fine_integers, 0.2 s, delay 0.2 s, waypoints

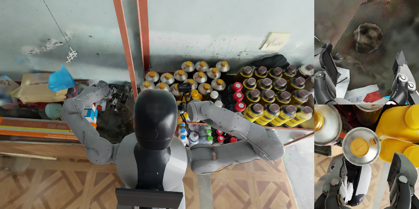R 283 -161 481, 56 15 -82, 26 -97 -1, 69. L 451 299 90, -5 -36 -93, -98 20 -2, 89. Camera -182 -29 1331, 47 2 -88, 5 -100 1
28343,-16123,48103,-28908,-3752,-9208,6906,45058,29937,8953,17981,-22070,3621,8931

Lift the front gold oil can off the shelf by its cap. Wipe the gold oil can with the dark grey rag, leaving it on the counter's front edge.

28247,-15923,47795,-29042,-3896,-9105,6854,45051,29790,8195,17709,-22260,3420,8823
